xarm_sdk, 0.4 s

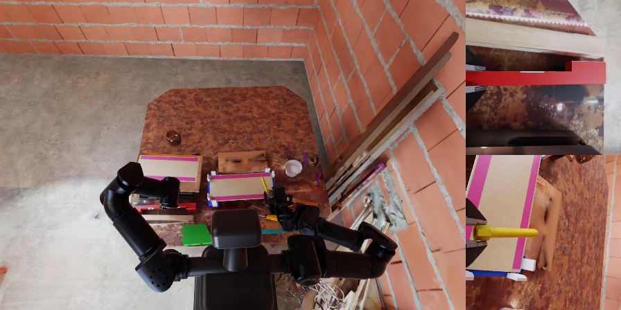R 339 -177 173, 77 22 -60, 27 -96 -2, 17. L 345 368 42, -1 34 -94, 100 2 -1, 16. Camera -90 4 1328, 49 -1 -87, -4 -100 -1
right.set_servo_cartesian([339.0, -177.3, 172.7, -178.3, -53.4, 14.0])
right.set_gripper_position(135)
left.set_servo_cartesian([344.9, 368.2, 42.1, -179.6, -19.8, 90.8])
left.set_gripper_position(128)

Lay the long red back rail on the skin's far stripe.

right.set_servo_cartesian([338.8, -176.9, 172.9, -178.3, -53.4, 14.0])
right.set_gripper_position(0)
left.set_servo_cartesian([345.2, 369.5, 69.4, -179.8, -20.0, 91.0])
left.set_gripper_position(0)
